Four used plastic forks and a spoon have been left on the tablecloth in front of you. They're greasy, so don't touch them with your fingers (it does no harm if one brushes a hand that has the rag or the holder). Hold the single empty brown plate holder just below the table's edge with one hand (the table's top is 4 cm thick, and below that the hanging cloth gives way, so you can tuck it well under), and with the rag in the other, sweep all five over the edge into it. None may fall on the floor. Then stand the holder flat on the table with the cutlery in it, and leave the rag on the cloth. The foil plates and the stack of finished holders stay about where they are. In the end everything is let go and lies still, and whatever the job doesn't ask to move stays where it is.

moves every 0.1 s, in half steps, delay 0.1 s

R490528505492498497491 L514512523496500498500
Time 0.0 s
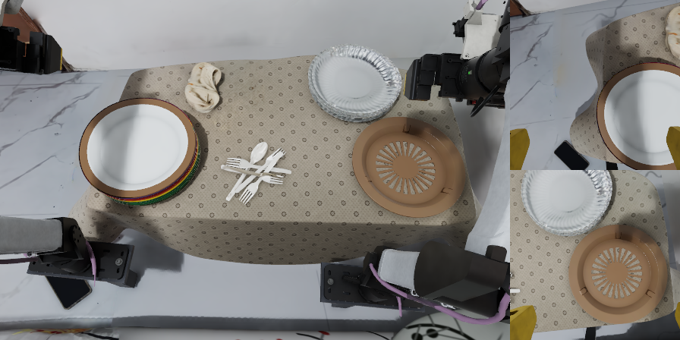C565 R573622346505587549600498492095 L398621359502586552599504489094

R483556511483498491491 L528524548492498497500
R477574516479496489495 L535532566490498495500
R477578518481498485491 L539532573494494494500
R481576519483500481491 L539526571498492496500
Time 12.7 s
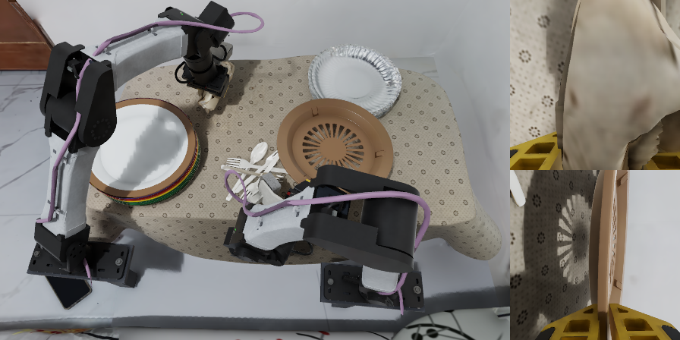C565 R526677325545530584516405526006 L468686391507597523592503461032

R450500443496472496495 L529484482504536496490
R454500443498474494495 L527486482502534496490
R457502439498472494495 L527486480502536496490
R461502437497474492495 L527486480502536496490
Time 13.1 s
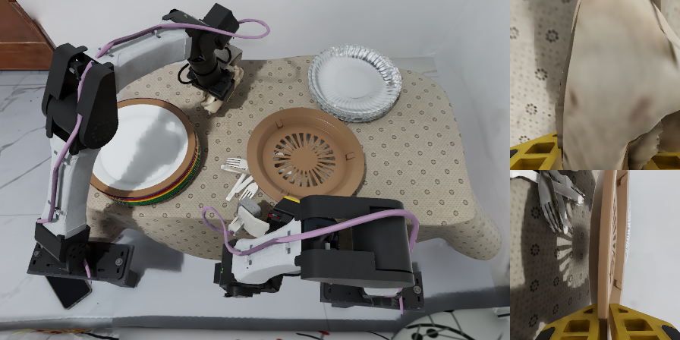C565 R515677317528531591511405529006 L472686389511597522585503447032

R467500436498474494495 L527486482502536496490
R469500432500474494495 L529488480502536496490
R473502428500472494495 L529488480502536496490
R479502431499474492495 L529490482502536494490
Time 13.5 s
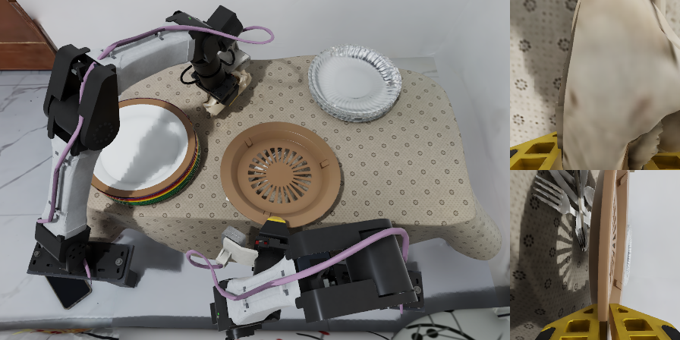C565 R506678306510531594506405531006 L474686387514597520576502435032

R483502427499474492495 L529490482502536494490
R487502427501474492495 L531492482502536494490
R491502426501474492495 L531492482502536496490
R497502426501474492495 L533494482502536496490
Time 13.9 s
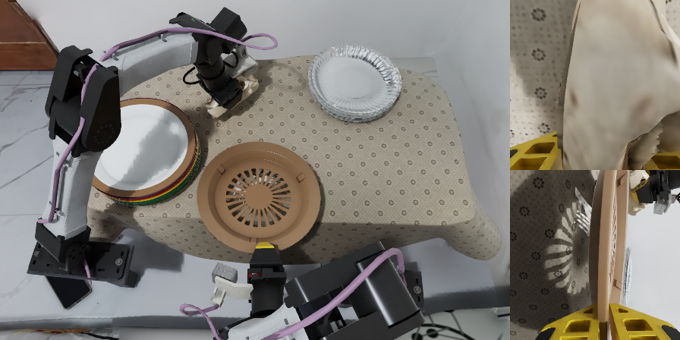C565 R500678293491532594500405532006 L477686385518597518565502424032

R502502424501474492495 L533496482500536496490
R505502425503474492495 L531498484500536496490
R511504425503472492495 L529504482498536496490
R517504425504472494495 L528512478496536498490
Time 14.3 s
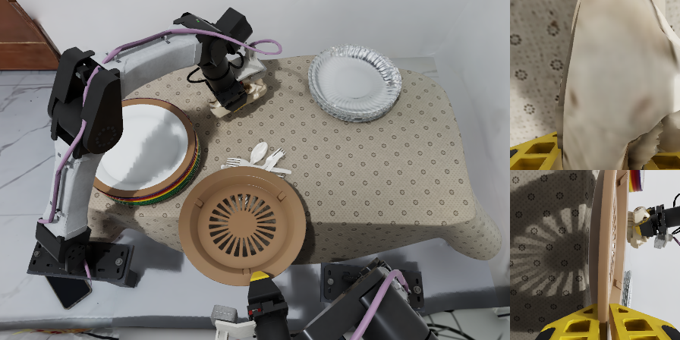C565 R497679279473533591494405532006 L481684383521596516552503414032

R519502428504474494495 L526518476494536498490
R523504428506474494495 L528520476494538498490
R527504430506474494495 L530522476494538498490
R530504438506478494495 L528520478496536498490
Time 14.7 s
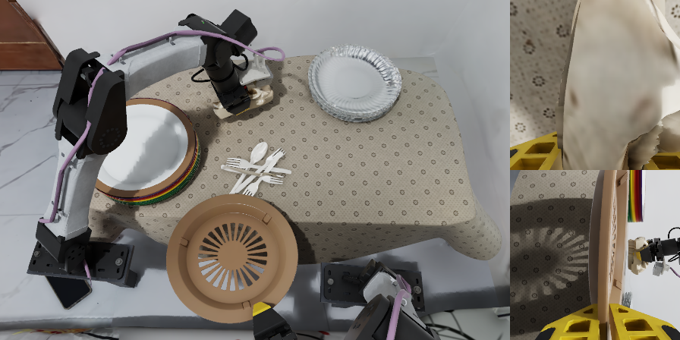C565 R498680264456533583488406531006 L484685382524596513538503407032

R530522444506480494495 L530522474496538498490
R528540450506480494495 L532522472494540498490
R526540466508486493495 L528520476494534498490
R521558480504492496495 L528524476494536498490
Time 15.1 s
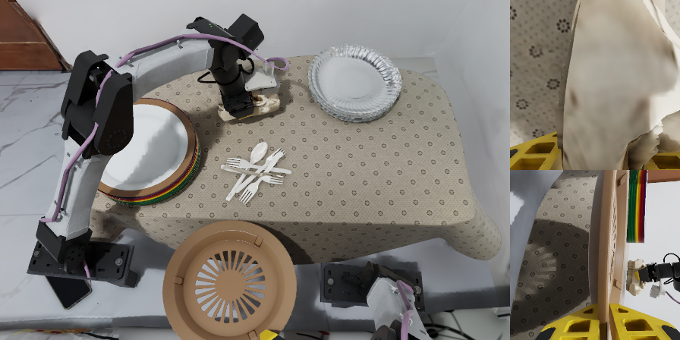C565 R501683253444532576482405527006 L488687380526596509522503402032

R513572491 L526528472494538498490
R512570497 L524526474494534498490
R510578503 L526536472494536498490
R509580507 L530542472494538498490
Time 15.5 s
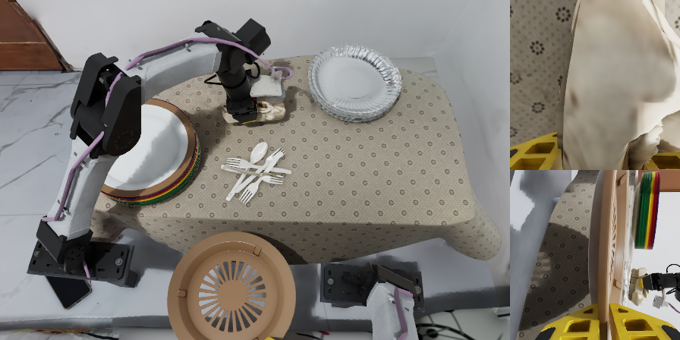C565 R502693251441531575479405524006 L491689378526596505506503400032

R507572512 L526542474494534498490
R503562538496510500495 L520532478494526498490
R499548562496516502495 L513518485494516496490
R499534562500516500495 L509516487494510496490
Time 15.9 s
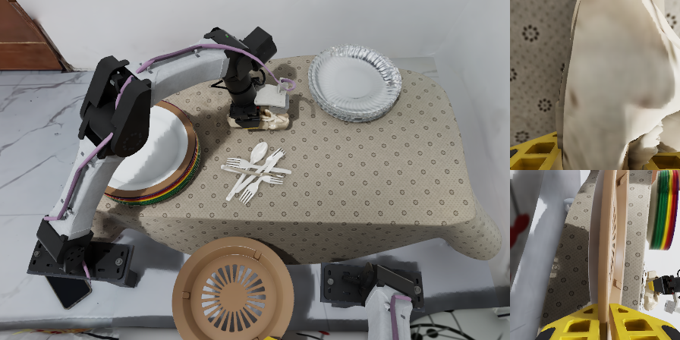C565 R502703252442533575481406527006 L494693376526597501493503400032

R497520572502514500495 L507516485492506499490
R497510568502510502495 L507516487492506499490
R497502570502510502495 L507516487492504499490
R493496547500506504495 L505514488494504498490
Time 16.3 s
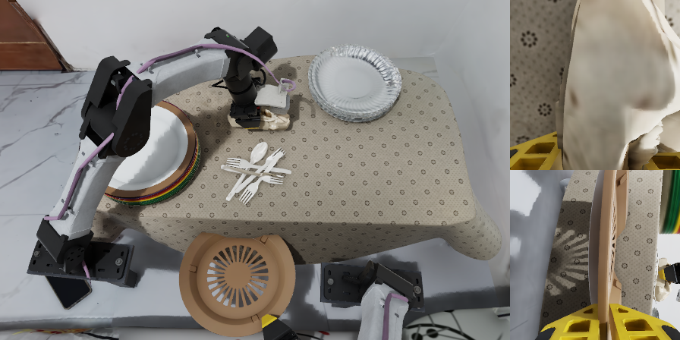C565 R501708264450533580484406529006 L494693376527596501491503400032

R488492533498502506495 L501514488494502500490
R490488529500500504495 L499514488
R492488533502500502495 L499512490
R494488532502502502495 L499512490
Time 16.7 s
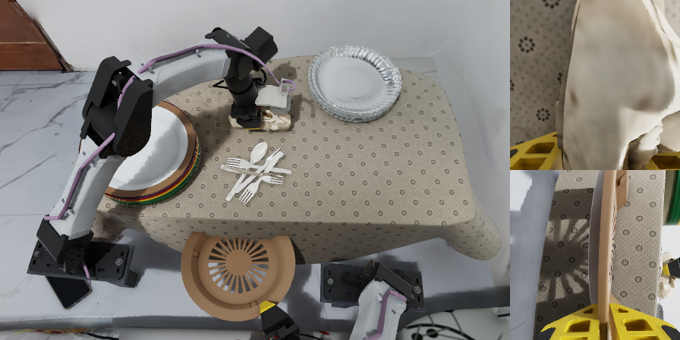C565 R500708269453534581487406531006 L495693376528596499490502401032

R494490529 L497512492
R496490522502500502495 L497512492
R496490522 L497510492
R496488522 L497510492
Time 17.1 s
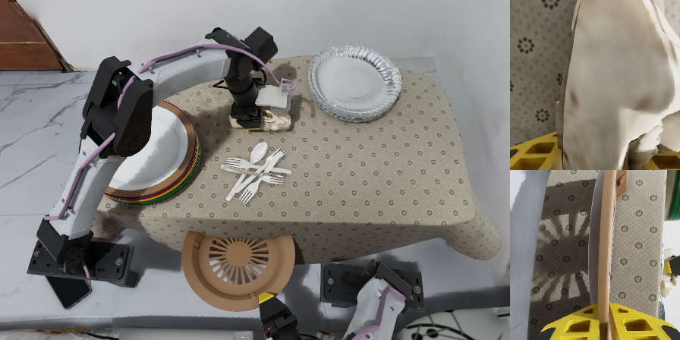C565 R500708273455534582488406532006 L495693376528596499490502401032

R496488522504500502495 L497510492
R497488516 L498510494
R497488510 L500510494
R498488506 L500510494
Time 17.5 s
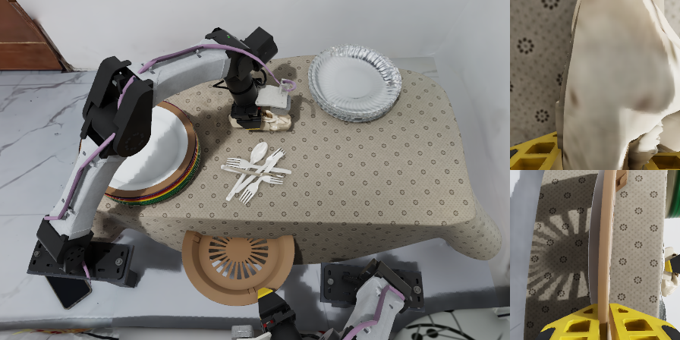C565 R499708276456534583489406533006 L495693376528596499490502401032

R500488506 L500508494
R501488508 L498508494
R501488508 L498508494
R500490506 L498508494
